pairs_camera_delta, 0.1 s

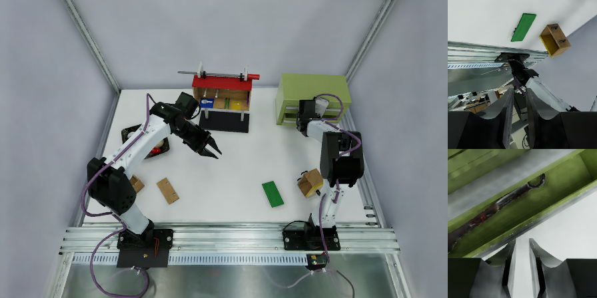R 384 -95 1102, 46 -18 87, 82 45 -34, 17. L -27 13 846, 59 43 68, 61 -79 -2, 17. Camera 951, -1 -51 -86

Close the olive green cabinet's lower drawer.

R: position x=+7 y=-40 z=-9 rotation rx=+7.3 ry=+1.9 rz=+0.4 grip=+1 | L: position x=+0 y=+0 z=+0 rotation rx=+0.1 ry=+0.0 rz=+0.0 grip=-1
